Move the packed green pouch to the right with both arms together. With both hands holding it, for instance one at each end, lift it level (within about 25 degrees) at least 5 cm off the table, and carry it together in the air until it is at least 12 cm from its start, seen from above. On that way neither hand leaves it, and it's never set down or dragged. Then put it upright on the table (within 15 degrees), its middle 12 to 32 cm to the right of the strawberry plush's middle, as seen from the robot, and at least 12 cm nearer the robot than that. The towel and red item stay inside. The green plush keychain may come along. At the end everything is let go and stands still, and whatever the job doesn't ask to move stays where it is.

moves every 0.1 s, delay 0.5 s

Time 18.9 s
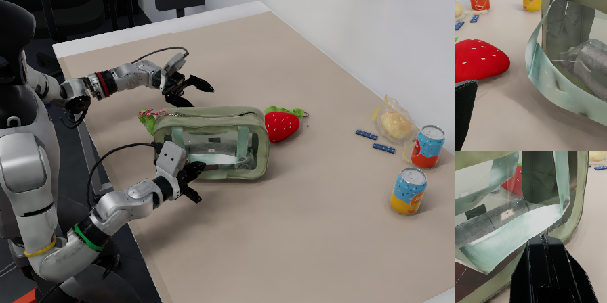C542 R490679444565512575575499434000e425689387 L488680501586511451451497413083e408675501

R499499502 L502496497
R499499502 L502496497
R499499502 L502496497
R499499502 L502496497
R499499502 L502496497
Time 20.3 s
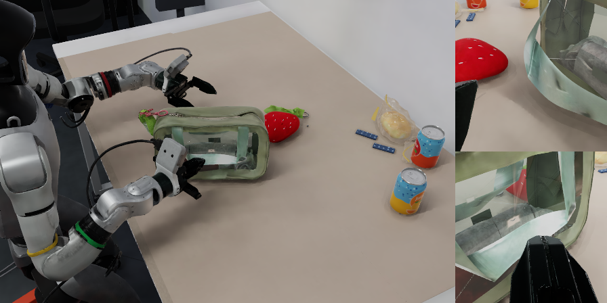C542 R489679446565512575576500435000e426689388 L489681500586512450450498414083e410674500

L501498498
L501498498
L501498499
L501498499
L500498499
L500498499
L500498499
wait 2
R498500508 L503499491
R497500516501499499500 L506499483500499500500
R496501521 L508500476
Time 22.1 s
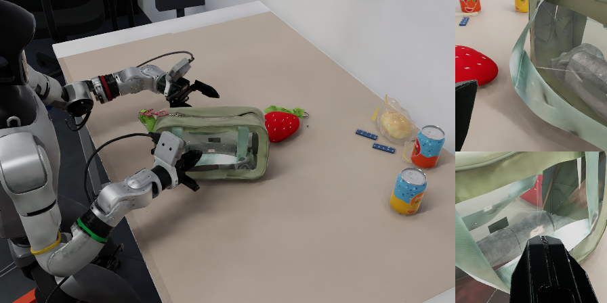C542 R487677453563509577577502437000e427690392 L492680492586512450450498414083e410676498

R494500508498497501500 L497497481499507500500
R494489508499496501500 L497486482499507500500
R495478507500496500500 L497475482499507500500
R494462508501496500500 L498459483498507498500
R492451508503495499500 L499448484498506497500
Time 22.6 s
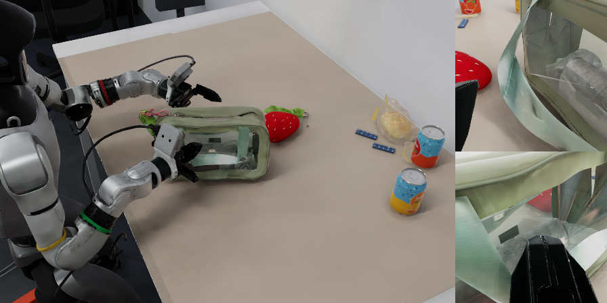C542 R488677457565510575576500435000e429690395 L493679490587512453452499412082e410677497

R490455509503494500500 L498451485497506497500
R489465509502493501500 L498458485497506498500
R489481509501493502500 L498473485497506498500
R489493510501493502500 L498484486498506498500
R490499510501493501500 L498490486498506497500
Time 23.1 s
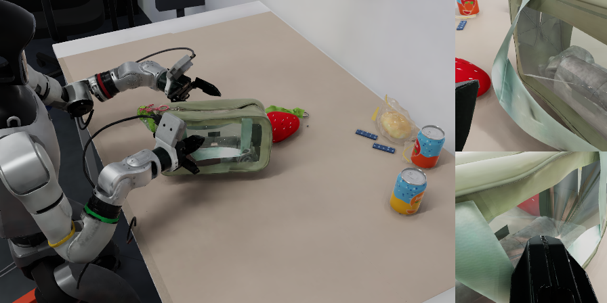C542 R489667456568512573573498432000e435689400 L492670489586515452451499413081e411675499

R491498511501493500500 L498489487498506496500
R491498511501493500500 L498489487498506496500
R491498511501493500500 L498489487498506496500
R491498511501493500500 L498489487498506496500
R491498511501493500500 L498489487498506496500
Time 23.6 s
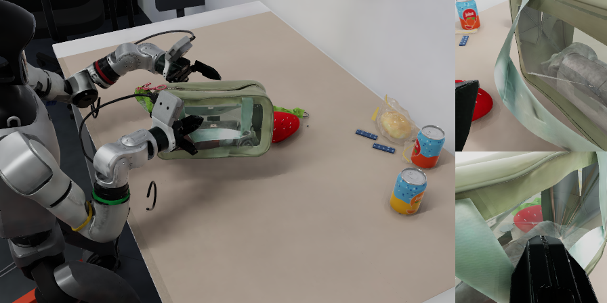C542 R489658456567512573573499432000e443685406 L492662489586516451451498413081e413671500

R495498502501493500500 L503489475498506496500
R498498493501493500500 L507489464498506496500
R503497484502493500500 L511490454499506497500
R504496480503492500500 L512490449500507497500
R501495490503492500500 L508491458500507497500
R501495488503492500500 L508491457499507497500
R504495483504492500500e498492469 L510491452499507497500
R502494489503492500500e498493474 L508491458499507497500
R502493489504492500500 L508492458499507498500
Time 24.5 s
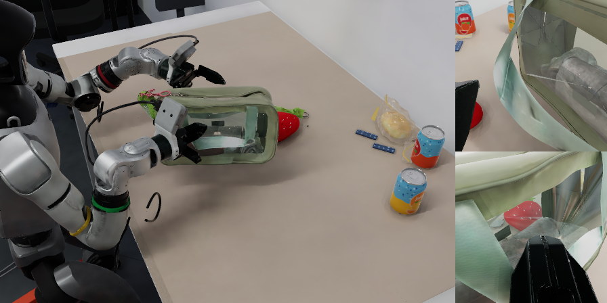C542 R492659447568513572573498432000e443684400 L497662480586515452452498413081e416672497

R504492484505492500500 L510492453499507497500
R502492488504492498500 L507493457499508498500
R504496487504492499500 L507498456499508498500
R506500482504493498500 L509501452499507498500
R505498485503494497500 L506500455498508498500
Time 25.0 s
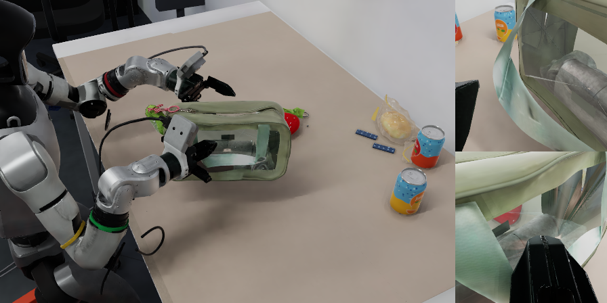C542 R497660437567515573574499432000e442682388 L502661470587515452452499412081e422672491

R502508493503494496500 L502509463499508497500
R500515498503495496500 L500517468499508497500
R499515500502495497500 L499517469499508497500
R498512504502495496500 L497514473499507497500
R497510506502495496500 L496511476499507497500
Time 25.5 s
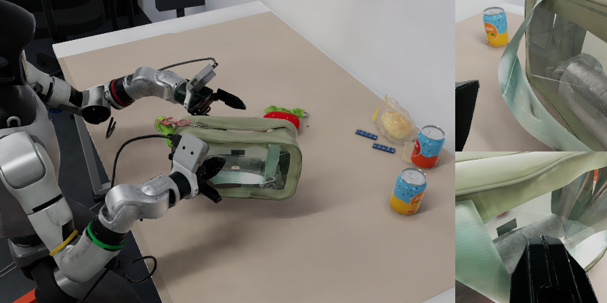C542 R501663425566515574575501434000e438681381 L507664458587515452452498412081e425672485

R496510507501495496500 L495512476498508498500
R497507507501495496500 L496508476498508498500
R496504507501495496500 L495505477498508498500
R496502508501495497500 L495503477499508498500
R496501508501495497500 L495502477498508498500
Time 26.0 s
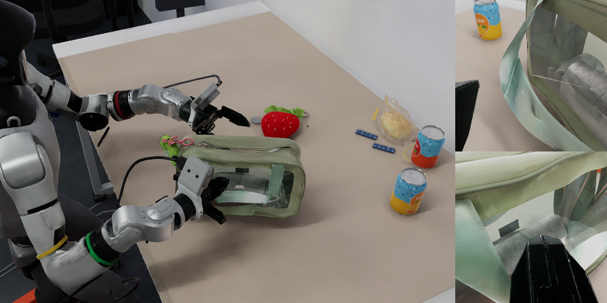C542 R503672422565514574575502434000e433683380 L509673456587515453452499412081e425674482

R496503507501495498500 L495504476498508498500
R496504507501495498500 L494505476498508499500
R496504507501496498500 L494503476499508499500
R496504506501496499500 L494502476499508499500
R495504506500496500500 L494502475499508500500
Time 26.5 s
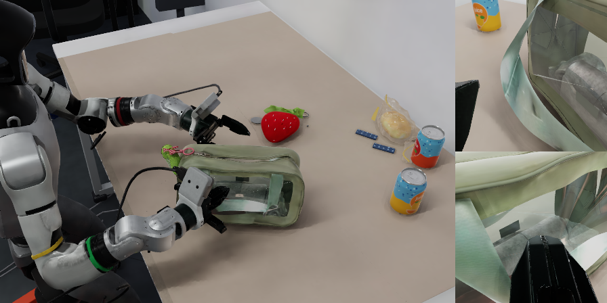C542 R503676422565513575575501434000e430684381 L509678456587514453452500412081e424675481

R495504506500496501500 L493502475499508500500
R495503506499496501500 L493502475499508501500
R495503506499496501500 L493502475499508501500
R495503506499496502500 L493502475499508501500
R495503506500496502500 L493501475499508501500
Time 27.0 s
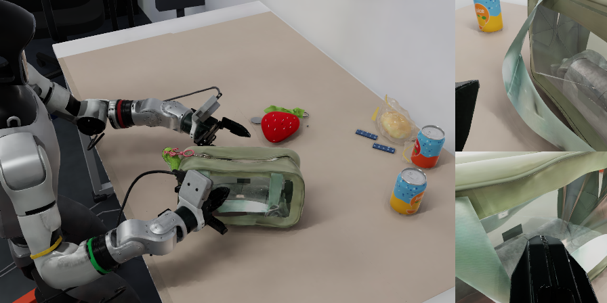C542 R503677423565510575576500435000e430685381 L509679456587512453452500412081e424676481

R495503506500496501500 L493502475499508501500
R495503506500496501500 L494501475499508501500
R495503506500496501500 L494501475499508501500
R498502503500498501500 L497501487499504500500
R500500500500500500500 L500500500500500500500
R499500490 L499500509
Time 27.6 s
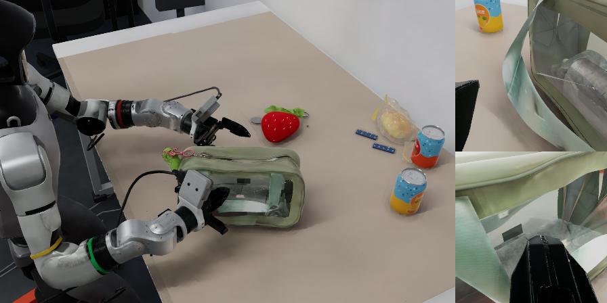C542 R503677423565510576576499435000e430685381 L509679456587512453453500412081e424676481

R498500481 L498500516
R494500469499500500533 L493499525
R494497461500502499533 L489498529
R494495468500501499522 L490496521
R494493473501501499540 L490493514
R494493476500501499540 L490493513
R494494477500501499536 L489494513
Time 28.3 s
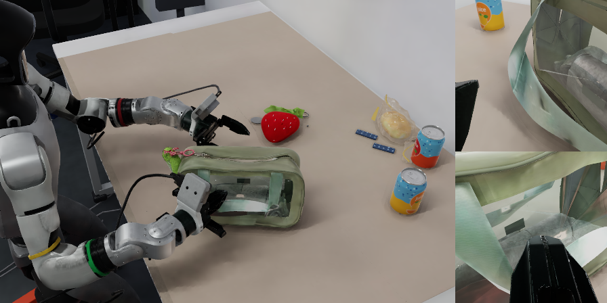C542 R501678419563511577577500436010e428684380 L508680461587513452452501412082e422676483

R495494480500501499517 L491494510
R497496485500501499506 L494495506
R495493483 L492492508
R492489480 L489489510
R494490484 L491491508
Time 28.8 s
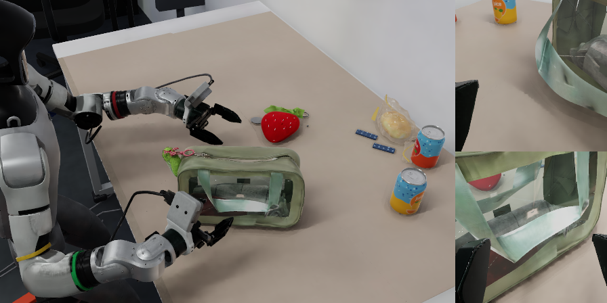C542 R498677408563510577577500436076e424682375 L503679470587513452452500412082e418677488

R497493491 L496494502
R500497495 L499498500
R500498495
R500498495
R500498495
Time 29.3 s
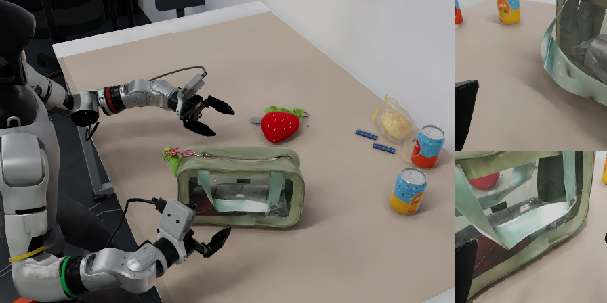C542 R495674402564510576577501436082e422681373 L500676474587513452452500412082e416678491

R500499495
R500499496
R500499495
R500499495
R500499495
R500499495
R500499495
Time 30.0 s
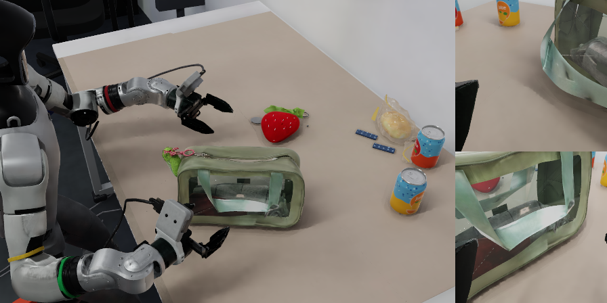C542 R495674402563509577577501436082e421680372 L499675474587512452451500413082e415678492

R501499497
R501499498
hold
hold
hold
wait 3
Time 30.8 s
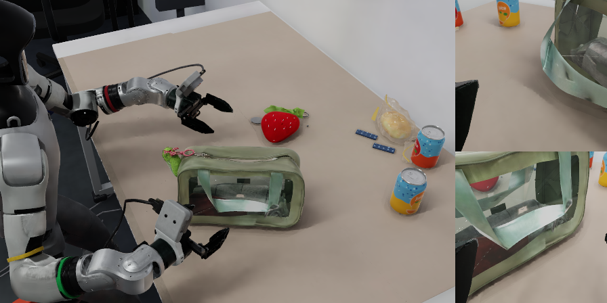C542 R495673401564510576577500436082e421680372 L499675474587512452451500413082e415678492

hold
hold
hold
hold
hold
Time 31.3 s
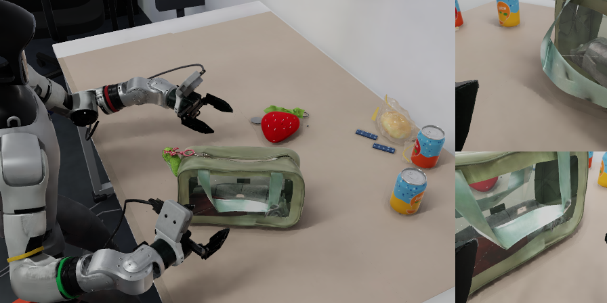C542 R495673401564510576577500436082e421680372 L499675474587512452451500413082e415678492

hold
hold
hold
hold
hold
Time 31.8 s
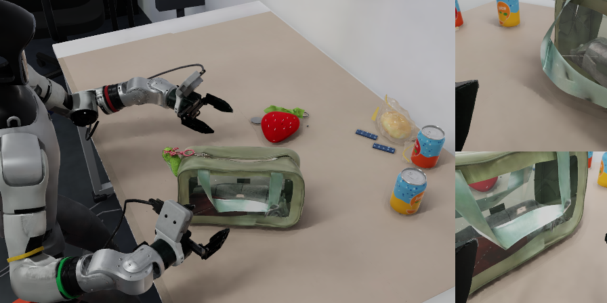C542 R495673401564510576577500436082e421680372 L499675474587512452451500413082e415678492

done
